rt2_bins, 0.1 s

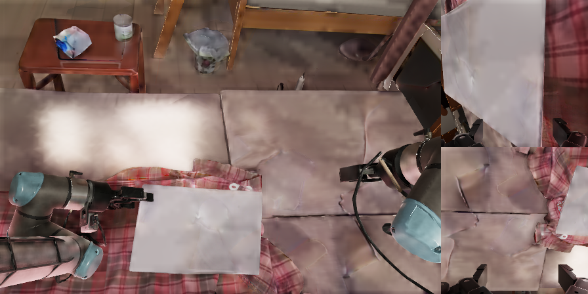R 376 -422 417, 47 1 -88, -3 100 0, 87. L 494 47 125, 19 -81 -55, 22 58 -78, 87. Camera -7 1 993, 62 -17 -77, -10 -99 13

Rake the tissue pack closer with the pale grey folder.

0 128 128 128 128 128 128 1 128 127 128 128 128 128 0
